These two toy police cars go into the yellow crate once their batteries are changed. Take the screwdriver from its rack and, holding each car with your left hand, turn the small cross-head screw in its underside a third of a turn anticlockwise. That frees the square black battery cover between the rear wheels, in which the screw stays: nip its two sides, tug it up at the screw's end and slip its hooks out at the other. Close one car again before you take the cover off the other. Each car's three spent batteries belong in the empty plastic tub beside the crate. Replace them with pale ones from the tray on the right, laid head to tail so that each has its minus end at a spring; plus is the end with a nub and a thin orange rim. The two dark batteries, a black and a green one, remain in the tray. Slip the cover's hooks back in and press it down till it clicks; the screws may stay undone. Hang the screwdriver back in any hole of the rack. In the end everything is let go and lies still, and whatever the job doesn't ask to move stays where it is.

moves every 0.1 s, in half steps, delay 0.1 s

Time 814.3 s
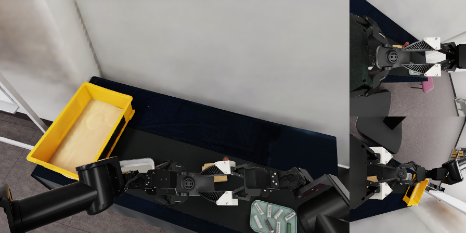C558 R518708317427566517502476597047e592635221 L513717319574566515498524403076e401637268

R498486501 L482514509
R498488501 L482516509
R499490503 L482516509
R499494503 L482516509
R499496503 L482516509
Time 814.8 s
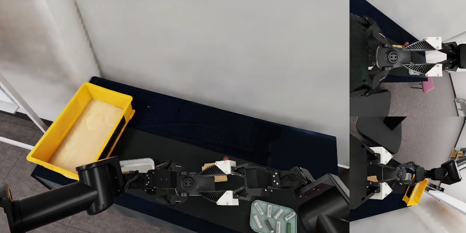C558 R518707317426566517502476597046e593634221 L513717319574566515498524403076e401637268

R499496503 L482514509
L482514509
L481514507
L481514507
L481516507
L491508503501498502490
L500500500500500500490
hold
L497504499498500501514
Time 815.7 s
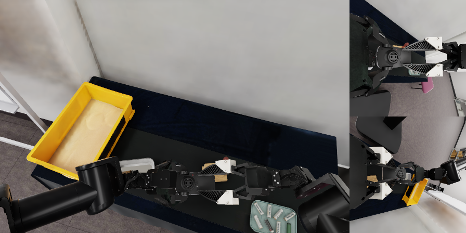C558 R518706317426565517501476597047e593634221 L513717320574565515498525403076e401637267

L497504499498500501508
L497506499501500502507
R504508499 L499504498
R504508499
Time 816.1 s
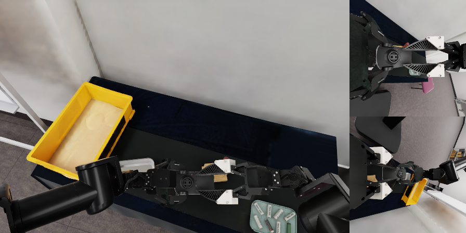C558 R517706317426565517501475597047e593634221 L513717320574566515498525403082e401637268

R502506499
R502504499
R501504497
R501504497
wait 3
L504492499500502489500
L506484498501506478500
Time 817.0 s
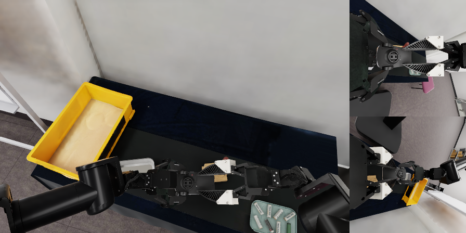C558 R518706317426565517501476597047e593634221 L514717319575565515498525403083e401637267

L502486499499506475500
L501488502500504477500
L501486502500504477500
L501486502500504477500
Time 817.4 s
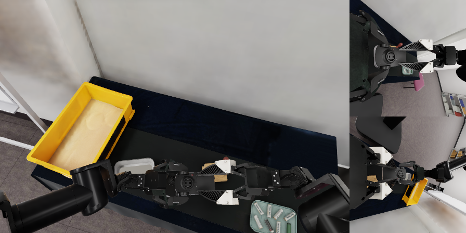C558 R518706317426565517501476597047e593634221 L516713318586550511498526403083e402639265

L498494505502502487500
L495504504
L497500503500500500460
L499498503500500500460
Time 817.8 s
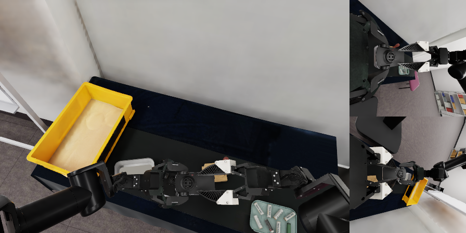C558 R518706317426565517501476597047e593634221 L516712318590543510498526404081e404641264

L499498504500500500460
L499500503500500500460
L499500503500500500460
L499500503500500500460
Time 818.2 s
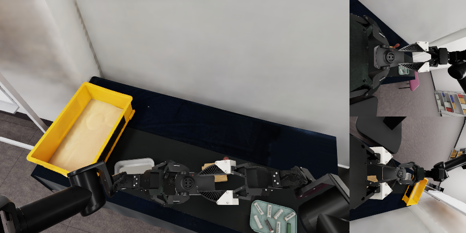C558 R518707317426565517501476597047e593634221 L516712318590543510498526404076e404641265

hold
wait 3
R498498501500500500514
R498498501500500500508
R500498500500500500506
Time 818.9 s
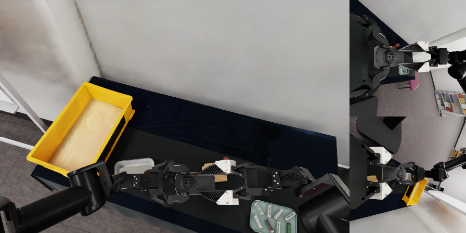C558 R518706317426565517501476597049e593634221 L515712319590543510498526404076e404641265

L502496499
L502496499
L502496499
hold
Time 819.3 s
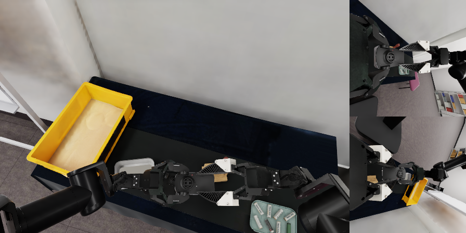C558 R518706317426565517501476597053e593634221 L515712319590543510498526404076e404641265

R508492497
R513482495
R518476496
R519476493
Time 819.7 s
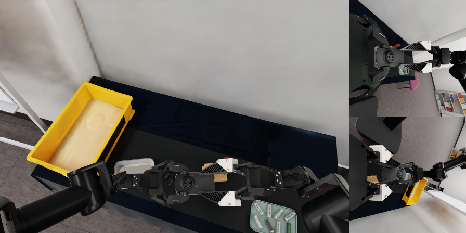C558 R519704316426565517501476597053e594634220 L516712319590543510498526404076e404641265

R519474493
R515480495
R508490497
hold
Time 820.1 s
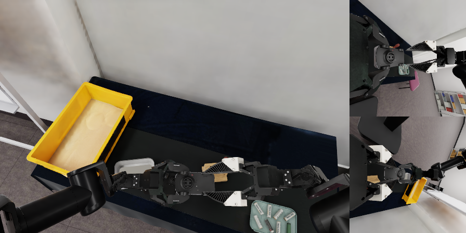C558 R522700315426565517501476597053e597632218 L516711319590543510498526404076e404641265

hold
hold
R506498511506494494500e500494513
R523492534521478476500e498476541
R545486560535460456500e496454572
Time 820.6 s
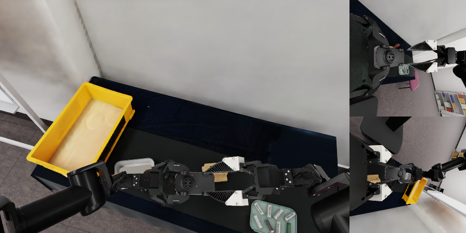C558 R524700316429568517496473596053e597630220 L516711319590543510498526404076e404641265

R565472576539450444500e492434590
R578468576535454443500e492430584
R563470558524470460500e495446557
R529484528510488481500e497474527
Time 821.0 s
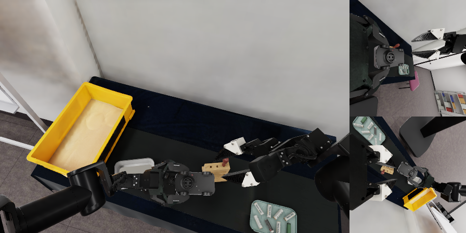C558 R536697328451586517457460581053e596621233 L516711319590543510498526404076e404641265

R508498506502496495500
R499506496
R499504498
hold
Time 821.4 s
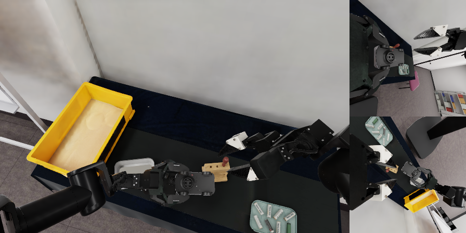C558 R539695331455588518452460578053e595618236 L516711319590543510498526404076e404641265

hold
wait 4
R501506502501498497500e497500503
R501522510505494490500e491498512
R501542521510486480500e482498521
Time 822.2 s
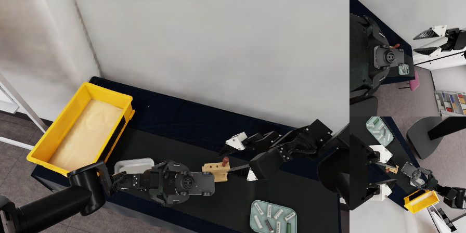C558 R539697331457588518450460577053e595618237 L516711319590543510498526404076e404641265

R501556527515478469500e475496530
R503562533519472464500e468494535
R506562536521466458500e465492538
R512560540521460457500e459488540
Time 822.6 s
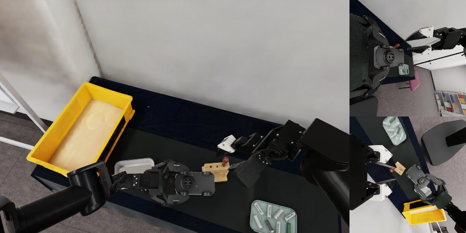C558 R542709337475594523430466563053e589617242 L516711319590543510498526404076e404641265

R515552541520456455500e455486541
R520540544518458455500e458484538
R520528539516460460500e461484533
R521518535511464466500e467486527
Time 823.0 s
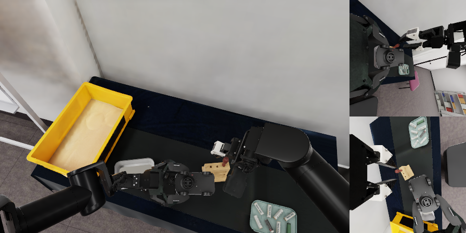C558 R546719346497595532407486534053e582615250 L516711319590543510498526404076e404641265

R521510529508472474500e473488520
R509502520505484483500e483492512
R503500508502494493500e493496505
hold
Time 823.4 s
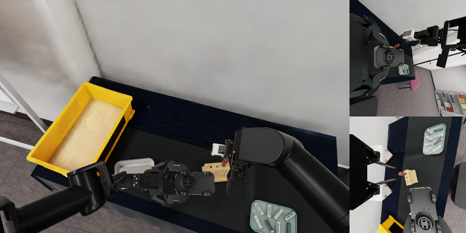C558 R549721350507593537402500518053e577613253 L516711319590543510498526404076e404641265

hold
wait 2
R501520502e492508501
R499568503e467526503
R498606494e446542504
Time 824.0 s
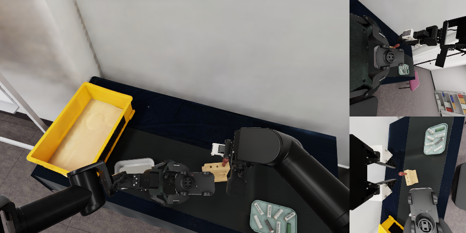C558 R550723352507592538402500517053e575613254 L516711319590543510498526404076e404641265

R494600483e451540500
R497554484e476522498
R496516495
hold
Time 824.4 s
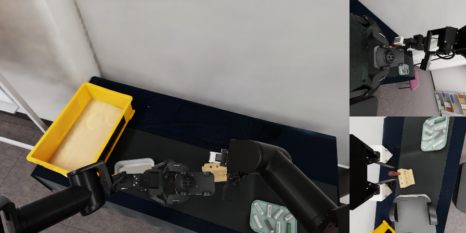C558 R549737350507593537402500517053e568619254 L516711319590543510498526404076e404641265

hold
hold
hold
R497500499500500500460
R497500499500500500460
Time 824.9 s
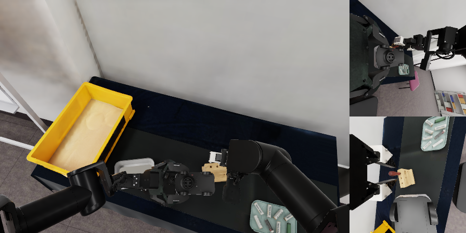C558 R549737351507593537402500518050e568619254 L516711319590543510498526404076e404641265

R499502498500500500460
R502502499500500500471
R502500499500500500480
R502500499500500500480
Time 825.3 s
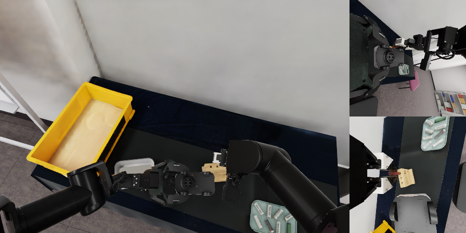C558 R549737350507592537402500518022e568619254 L516711319590543510498526404076e404641265

R502500499500500500480
R501488502
R501478504
R500474506
R501470508
R499468504
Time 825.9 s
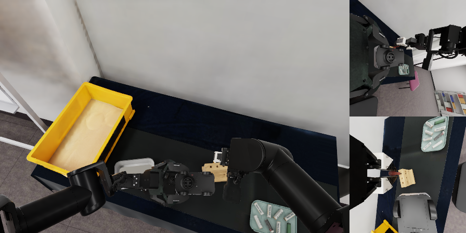C558 R549734350507593537402500518022e569618254 L516711319590543510498526404076e404641265

R500472506
R498470507
R499466504
R499470504
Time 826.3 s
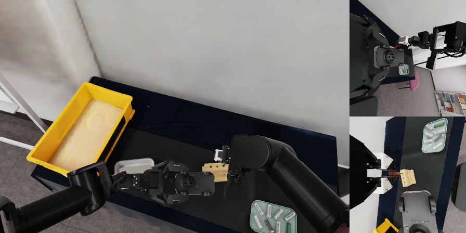C558 R549730350507593537402500518022e572617254 L516711319590543510498526404076e404641265

R500470506
R499468504
R498470507
R500470506
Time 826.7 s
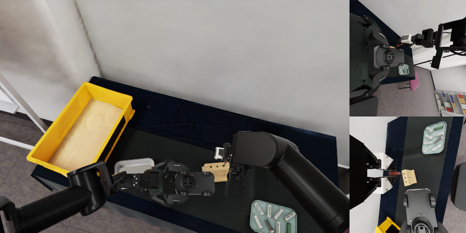C558 R549725350507593537402500518022e575615253 L516711319590543510498526404076e404641265

R501468504
R500472506
R498468507
R499466504
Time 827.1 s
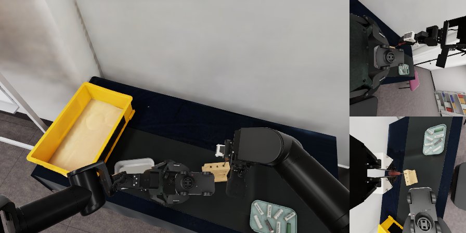C558 R549721350507593537402500518022e576613253 L516711319590543510498526404076e404641265

R500470506
R500470506
R499468503
R499470504
